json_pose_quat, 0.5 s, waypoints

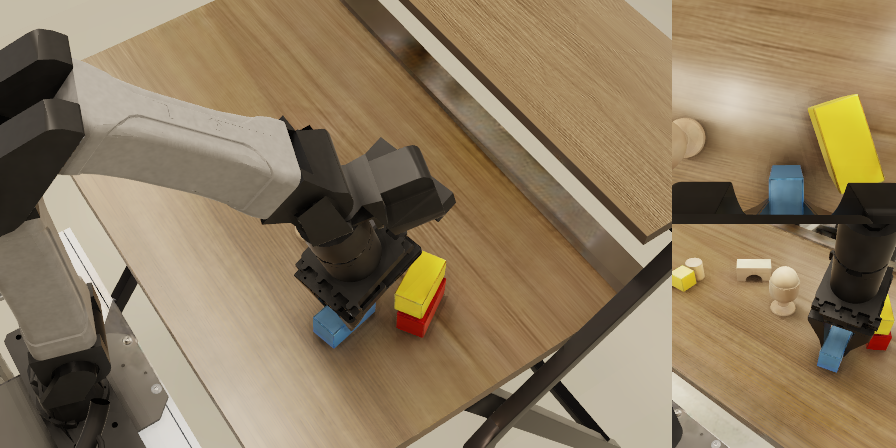R 264 -75 24, 31 8 -95, 20 -98 -2, 27. Camera -8 -486 900, 31 47 -82, 84 -55 0
{"arm": {"position": [0.264, -0.075, 0.024], "rotation": [0.025, -0.982, -0.100, -0.160], "gripper": 0.027}}

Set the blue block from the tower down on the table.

{"arm": {"position": [0.239, -0.078, 0.046], "rotation": [0.012, -0.984, -0.053, -0.170], "gripper": 0.000}}
